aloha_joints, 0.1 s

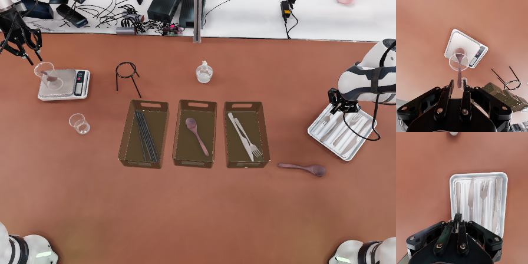R joints -2 21 -1 -126 2 147 41, 551 -552 68, -1 1 -100, -71 -71 0, 7. L joints 16 46 -13 -59 -1 82 -27, 648 590 215, -35 -22 -91, 53 -85 0, 30. Camera -5 5 961, 45 -1 -89, 1 -100 2
[0.284, 0.798, -0.228, -1.034, -0.010, 1.432, -0.463, 0.33, -0.036, 0.359, -0.014, -2.205, 0.027, 2.560, 0.709, 0.08]

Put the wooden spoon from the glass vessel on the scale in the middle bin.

[0.284, 0.798, -0.228, -1.034, -0.010, 1.432, -0.463, 0.34, -0.029, 0.331, -0.020, -2.222, 0.013, 2.541, 0.717, 0.00]
